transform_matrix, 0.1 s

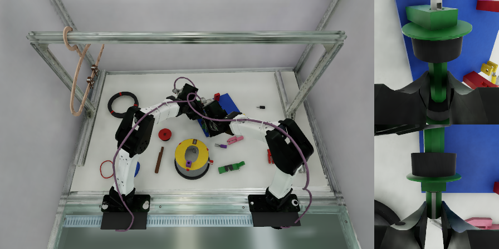R 331 -71 56, 51 21 -84, 38 -92 0, 20. L 429 -29 54, 46 -38 -80, 32 -77 55, 22. Camera -167 16 969, 51 3 -86, -1 -100 -4
right matrix: 0.773 0.382 0.507 0.331 0.317 -0.924 0.213 -0.071 0.550 -0.004 -0.835 0.056; gripper: 0.020
left matrix: 0.827 0.322 0.460 0.429 0.511 -0.772 -0.378 -0.029 0.233 0.548 -0.803 0.054; gripper: 0.022

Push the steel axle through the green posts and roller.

right matrix: 0.767 0.389 0.511 0.340 0.325 -0.921 0.214 -0.067 0.554 0.002 -0.833 0.058; gripper: 0.006
left matrix: 0.827 0.322 0.460 0.429 0.511 -0.772 -0.378 -0.029 0.234 0.548 -0.803 0.054; gripper: 0.009
